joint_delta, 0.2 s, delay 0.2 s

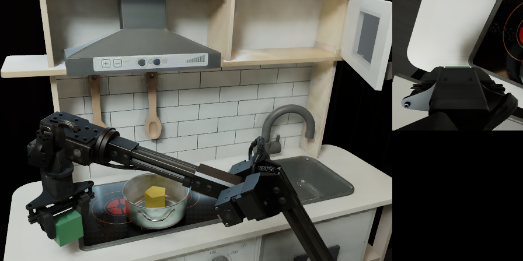R joints 49 35 -45 -3 97 28, 291 324 67, 8 2 -100, 34 -94 1, 37. Camera -198 339 417, 83 -39 -39, -41 -91 3

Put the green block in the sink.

R482485440499562479463
